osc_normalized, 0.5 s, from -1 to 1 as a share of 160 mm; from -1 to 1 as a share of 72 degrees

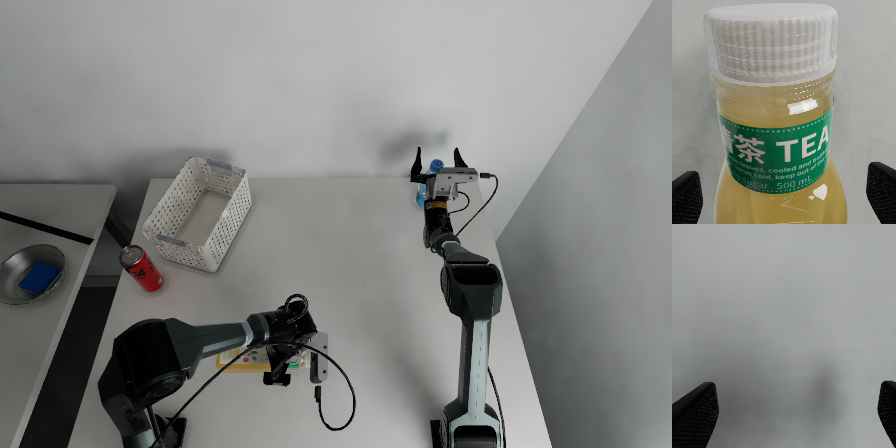R 645 -317 189, 97 -3 24, -4 -100 3, 93. L 160 80 41, -2 23 -97, -100 0 2, 93. Camera -99 -42 959, 56 -1 -83, 0 -100 2

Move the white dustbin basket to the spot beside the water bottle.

[-0.447, 0.188, 0.078, 0.231, 0.187, 0.072, -0.99, 0.180, 0.195, 0.521, -0.155, -0.073, 0.156, -1.00]
